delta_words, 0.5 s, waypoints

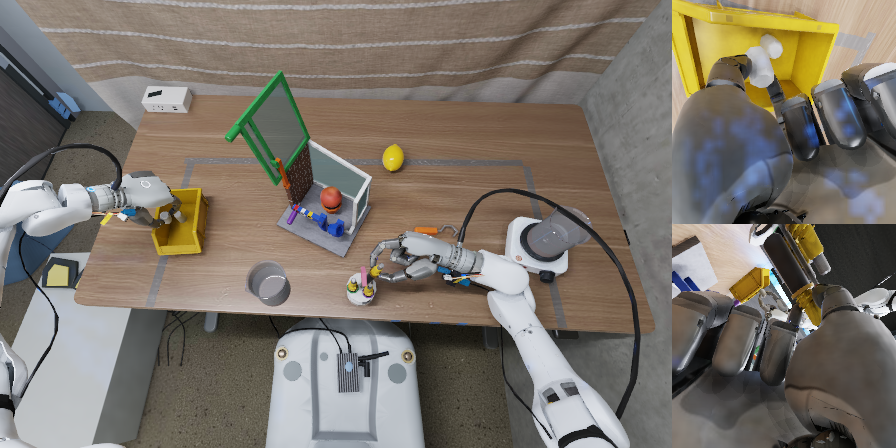R 78 719 222, -83 35 -44, 50 10 -86, 17, tips -51 -149 234, -50 -175 235, -26 -143 137, -5 -145 133, 14 -152 126. L -450 768 381, -29 96 5, 49 10 87, 18, tips -56 156 215, -58 185 217, -29 154 120, -8 155 117, 11 162 110. Camera 863, -2 91 42, 100 2 0

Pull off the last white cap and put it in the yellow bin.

R down 1 tipaway 0 close 8t500500500i500499500l500500500 L left 4 down 4 away 1 tipnear 1 ccw 1 tipleft 1 close 6m500500500
